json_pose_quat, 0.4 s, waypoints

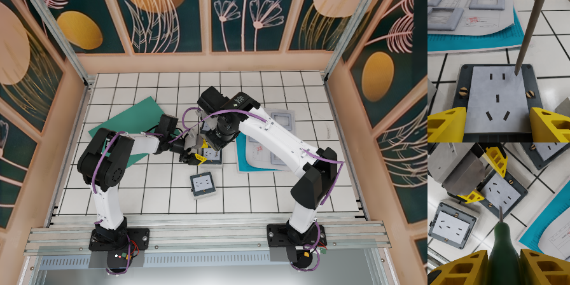R 272 -44 202, 20 15 -97, 65 -76 2, 26. L 306 11 49, -8 -90 -43, -100 8 1, 50. Camera -142 -20 933, 49 -1 -87, -2 -100 0
{"right": {"position": [0.272, -0.044, 0.202], "rotation": [0.036, -0.929, -0.347, -0.119], "gripper": 0.026}, "left": {"position": [0.306, 0.011, 0.049], "rotation": [0.395, 0.577, -0.620, 0.356], "gripper": 0.050}}

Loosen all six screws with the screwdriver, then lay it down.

{"right": {"position": [0.271, -0.044, 0.207], "rotation": [0.045, -0.926, -0.353, -0.128], "gripper": 0.000}, "left": {"position": [0.304, 0.027, 0.028], "rotation": [0.378, 0.615, -0.609, 0.330], "gripper": 0.045}}
